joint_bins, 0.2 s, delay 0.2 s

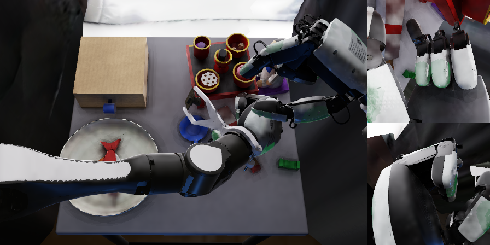R joints -39 -42 58 -13 66 -17, 394 -101 272, -41 91 -4, -70 -34 -62, 35, tips 37 100 74, 38 40 81, 11 74 12, 24 73 -4, 37 72 -19. L joints 25 -104 73 88 26 31, 458 -102 27, 13 6 -99, 43 -90 0, 36, tips 50 -105 61, 49 -44 64, 29 -76 1, 46 -71 -7, 57 -73 -27. Camera 149 0 702, 41 0 -91, 0 -100 0

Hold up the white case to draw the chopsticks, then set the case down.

128 128 128 128 128 128 86 128 128 128 128 128 128 128 128 128 128 128 128 128 128 128 131 126 131 134 127 123 111 128 128 128 128 128 128 128 128 128 128 128 128 128 128 128
